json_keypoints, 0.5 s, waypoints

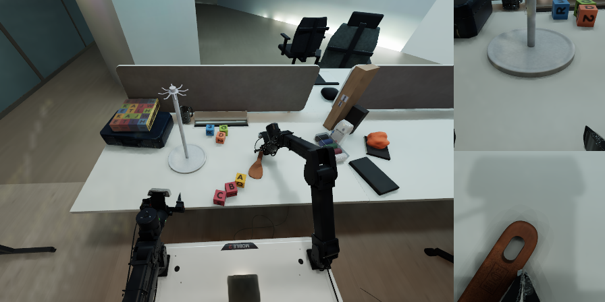R 532 -188 16, 42 9 -90, 21 -98 0, 0. L 239 289 95, 96 -8 -28, -9 -100 -2, 88. Camera -123 72 783, 66 -4 -75, -4 -100 2
{"right": {"points": [481.6, -199.2, 123.9, 529.8, -178.7, 15.5, 534.0, -198.2, 15.6]}, "left": {"points": [124.2, 298.6, 128.3, 234.4, 235.5, 93.7, 243.8, 342.9, 96.1]}}

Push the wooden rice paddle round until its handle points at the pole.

{"right": {"points": [495.2, -135.5, 119.6, 546.4, -108.8, 13.9, 552.7, -127.8, 14.1]}}
